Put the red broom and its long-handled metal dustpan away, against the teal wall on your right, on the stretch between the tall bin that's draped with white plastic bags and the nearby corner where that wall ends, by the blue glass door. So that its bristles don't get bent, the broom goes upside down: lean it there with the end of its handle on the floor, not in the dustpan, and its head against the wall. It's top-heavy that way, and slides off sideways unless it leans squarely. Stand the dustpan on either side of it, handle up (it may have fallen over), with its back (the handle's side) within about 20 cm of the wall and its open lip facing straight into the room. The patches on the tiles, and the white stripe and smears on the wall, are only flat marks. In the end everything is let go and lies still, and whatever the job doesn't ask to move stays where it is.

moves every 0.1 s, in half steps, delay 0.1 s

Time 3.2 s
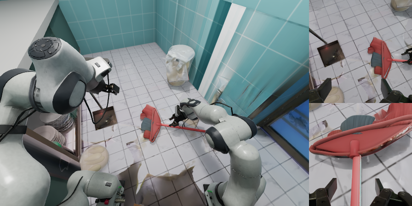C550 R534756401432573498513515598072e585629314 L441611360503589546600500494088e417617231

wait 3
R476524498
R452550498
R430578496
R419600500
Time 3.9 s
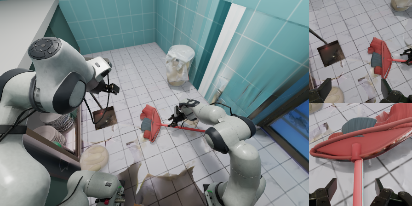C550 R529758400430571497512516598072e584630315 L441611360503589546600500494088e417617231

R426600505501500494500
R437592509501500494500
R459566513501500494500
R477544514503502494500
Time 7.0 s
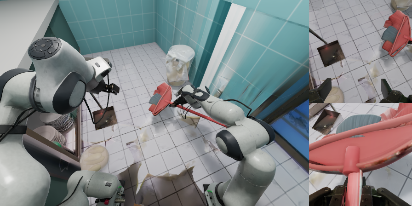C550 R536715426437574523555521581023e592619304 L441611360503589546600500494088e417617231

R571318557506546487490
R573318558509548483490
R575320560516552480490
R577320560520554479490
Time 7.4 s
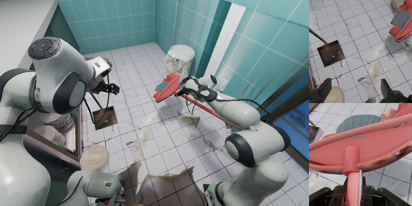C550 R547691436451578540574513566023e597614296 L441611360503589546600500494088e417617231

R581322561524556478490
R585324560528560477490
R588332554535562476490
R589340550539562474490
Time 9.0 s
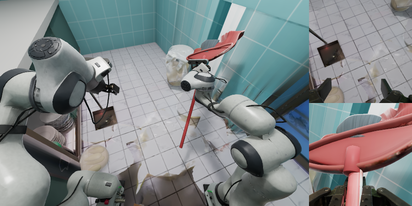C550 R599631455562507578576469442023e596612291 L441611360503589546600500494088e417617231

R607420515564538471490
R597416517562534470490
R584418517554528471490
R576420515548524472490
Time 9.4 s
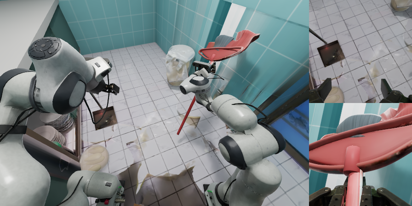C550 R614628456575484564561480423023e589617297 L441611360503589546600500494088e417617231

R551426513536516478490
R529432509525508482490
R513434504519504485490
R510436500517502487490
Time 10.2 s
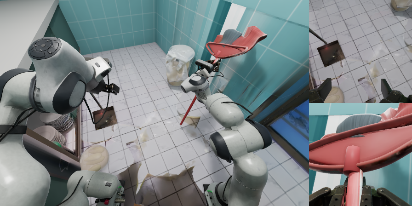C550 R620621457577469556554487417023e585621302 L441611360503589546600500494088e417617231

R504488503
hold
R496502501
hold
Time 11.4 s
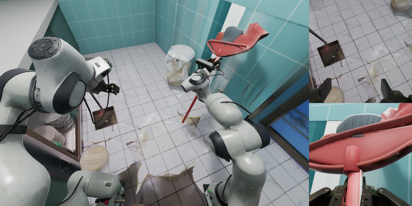C550 R620618458577466554553488416023e584622304 L441611360503589546600500494088e417617231

R525460494527518486490
R566484507531518485490
R597524525522512488490
R613546536517508487490
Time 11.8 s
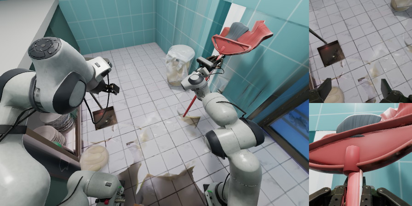C550 R627614456579456542545497411023e583626308 L441611360503589546600500494088e417617231

R595556537508504489490
R571558537503500492490
R545546534498498498490
R533534530497496504490
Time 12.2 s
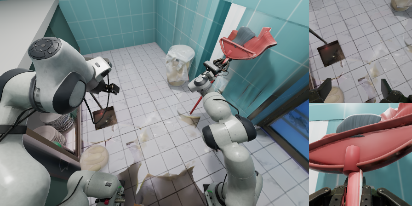C550 R640622459579451537542499409023e583631315 L441611360503589546600500494088e417617231

R520518524497496504490
R513510517497498506490
R510508512
R508510512
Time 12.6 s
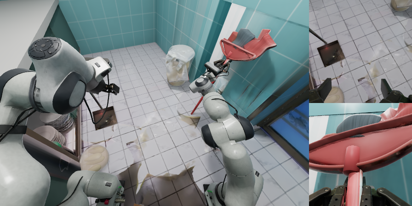C550 R643624461578450538543499410023e584633317 L441611360503589546600500494088e417617231

R508512512
R508512510
R508512510
R508512510
R509510508
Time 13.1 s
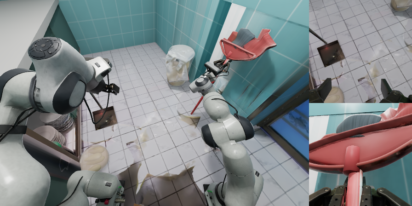C550 R643625462578451538544499410023e584633317 L441611360503589546600500494088e417617231

R507506505
R504504501
hold
hold
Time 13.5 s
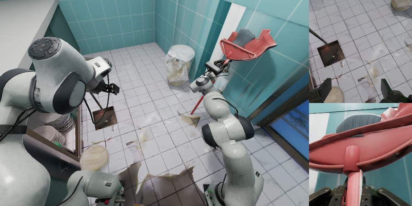C550 R644626463579452539544499410023e584633318 L441611360503589546600500494088e417617231

hold
hold
hold
hold
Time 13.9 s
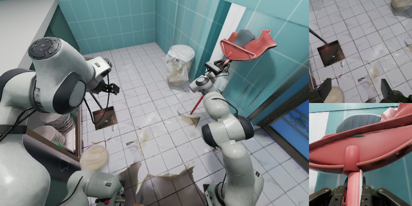C550 R644626463579453539544499410023e584633318 L441611360503589546600500494088e417617231

R498500498500500498540
R498500498500500498540
R498500498500500498540
R500500498500500498539
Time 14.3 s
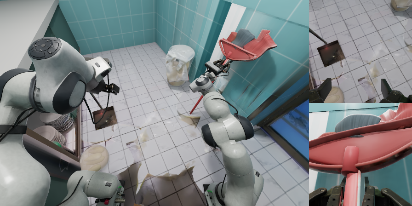C550 R644626463579453539543499410046e584633318 L441611360503589546600500494088e417617231

R500502498500500498526
R500502498500500500513
R500504498
R500504498
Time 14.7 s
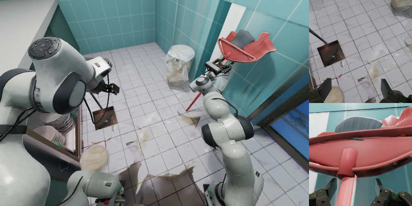C550 R644625463579452539543498410072e584633318 L441611360503589546600500494088e417617231

hold
hold
hold
R500498498
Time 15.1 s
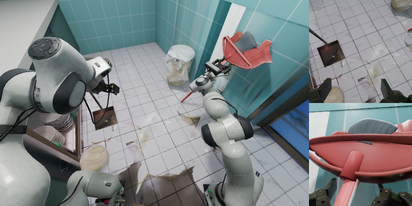C550 R644626463579453539543498410072e584634318 L441611360503589546600500494088e417617231

R500496498
R500496498
R500496498
R500496498
R500496498
R500496498
R500496498
R500496498
R500496498
R500496498
hold
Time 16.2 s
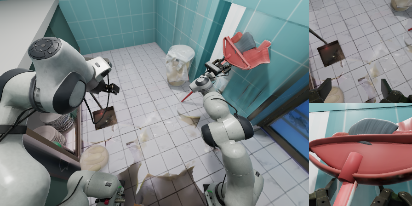C550 R644626463579453539543498410072e584634318 L441611360503589546600500494088e417617231

hold
hold
hold
hold
R500502500500500498460
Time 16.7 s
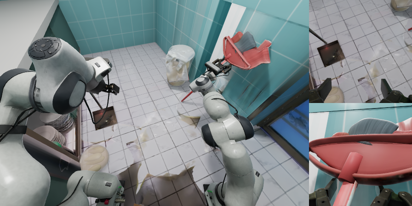C550 R644626463579453539543499410072e584633318 L441611360503589546600500494088e417617231

R500502500500500498460
R500502500500500498460
R500502500498500498460
R500502502496500497460
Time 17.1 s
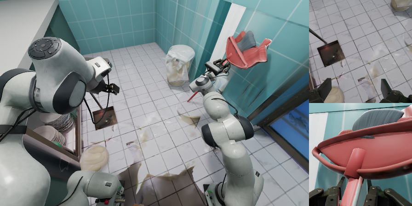C550 R644625462579452538544500410039e584633318 L441611360503589546600500494088e417617231

R499504504494500497463
R499504504494500497463
R499504504494500497464
R499504504494500497490
R499504504
R499504504
R500504502
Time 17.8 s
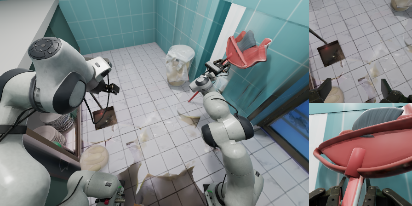C550 R644625462579452538544501410037e584633318 L441611360503589546600500494088e417617231

R500502502
R500498500
R498490500
R494484497
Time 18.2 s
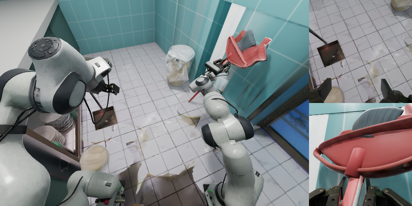C550 R643625462579452539544500410036e584633318 L441611360503589546600500494088e417617231

R492476497
R489470496
R490470496
R490470496501498504467
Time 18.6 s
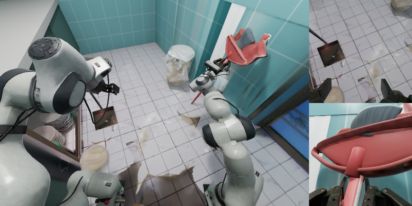C550 R642622462578451539543496410030e584632317 L441611360503589546600500494088e417617231

R494478497503498505470
R498484498505498505472
R498490498507498507474
R498490498507496507474
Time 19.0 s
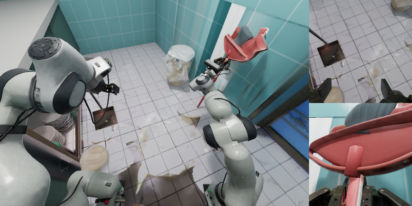C550 R642620462578451540542494410026e585631316 L441611360503589546600500494088e417617231

R498490498507496507474
R498490498507496507490
R498490498507496507490
R498490498507498507490
R501492496507498505490
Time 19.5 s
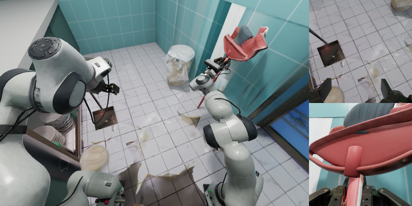C550 R641619462578452540543494410025e585631316 L441611360503589546600500494088e417617231

R502496498507500505490
R502502498505500505490
R502504500
hold
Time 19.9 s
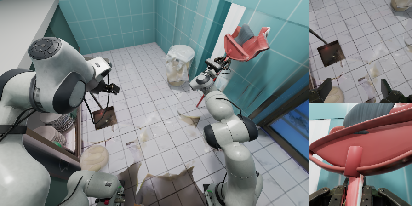C550 R642619461579453540544498410025e585630315 L441611360503589546600500494088e417617231

hold
hold
hold
hold
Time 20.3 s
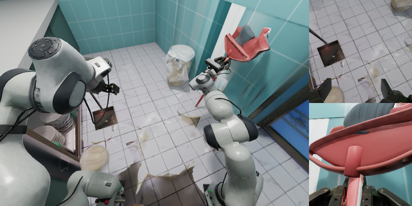C550 R642619461579453540544498410025e585630315 L441611360503589546600500494088e417617231

hold
hold
hold
hold
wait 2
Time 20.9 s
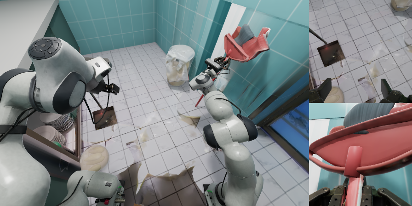C550 R641619462579453540544498410025e585631316 L441611360503589546600500494088e417617231

R504498499
R504496499
R504498499
R502498498
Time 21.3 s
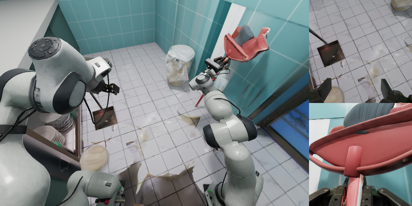C550 R641619462579453539544498410025e585631316 L441611360503589546600500494088e417617231

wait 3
R500500500498496502490
R500502502493492505490
R499504504490484508490
R499504506485478514490
R501504504483474517490
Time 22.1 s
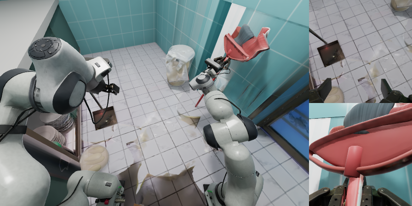C550 R641619463579454542546498411025e585630315 L441611360503589546600500494088e417617231

R500504500481472517490
R499506496481472515490
R495510493481474513490
R492512490484478511490
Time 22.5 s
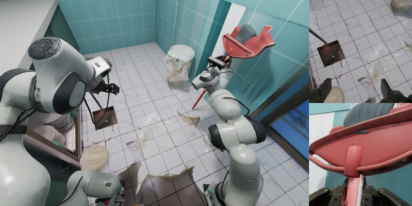C550 R643619465577464553555496417025e589625311 L441611360503589546600500494088e417617231

R488514490484480509490
R485512491489484506490
R483510491491486503490
R483508491494488501490
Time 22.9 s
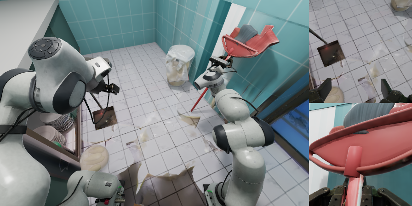C550 R643619465576470558559496420025e592622308 L441611360503589546600500494088e417617231

R483508491494490499490
R483506491494490499490
R488504490496492501490
R495502491497494504490
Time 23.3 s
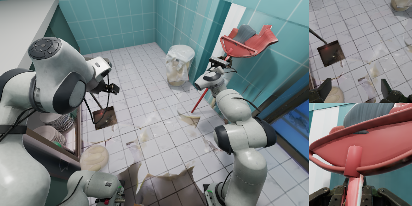C550 R642620465574470560561493421025e592621307 L441611360503589546600500494088e417617231

R499500492
hold
hold
R499500504
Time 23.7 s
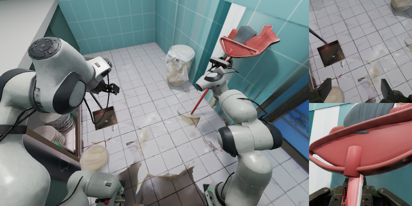C550 R642620463573472562563493423025e594619304 L441611360503589546600500494088e417617231

R499500506
R499500506
R501498504
R501498504
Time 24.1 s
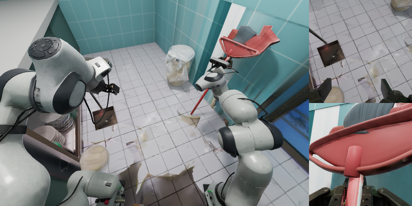C550 R641621463573472562563493423025e594619304 L441611360503589546600500494088e417617231

R501498504
R501498504
R501498504
R505506507
R507512507
R511520508
R511524508
R509524506
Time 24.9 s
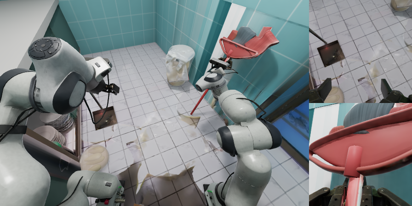C550 R642623464573472562563493423025e594619305 L441611360503589546600500494088e417617231

R507522505
R506518503
R504516501
R502512498
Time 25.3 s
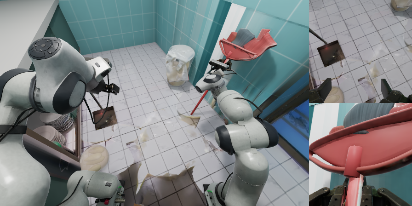C550 R643626465573471562563493423025e593621306 L441611360503589546600500494088e417617231

R503512496
R503512496
R503512496
R503512496
R503512496
R503512496
R503512496
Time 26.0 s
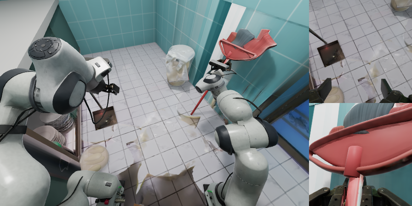C550 R643626465573471562563494423025e593621307 L441611360503589546600500494088e417617231

R503512496
R501510496
R500510498
R498510500
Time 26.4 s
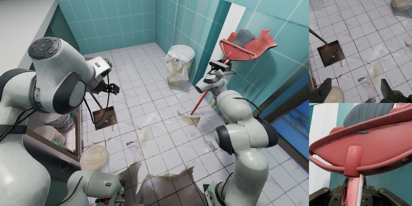C550 R643626465573471562563494422025e593621307 L441611360503589546600500494088e417617231

R498510500
R498510500
R498510500
R498510500498500502540
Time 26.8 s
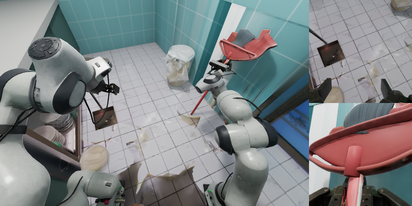C550 R644626465573470561563494422025e593621307 L441611360503589546600500494088e417617231

R498510500498500502540
R498510500498500502540
R500502500500500502537
R502488500502500502524
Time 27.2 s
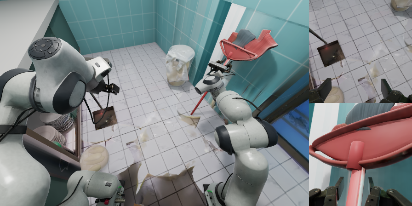C550 R643629465573472562563492422054e593621307 L441611360503589546600500494088e417617231

R504484501502500502512
R504484501
R504486501
R502490500
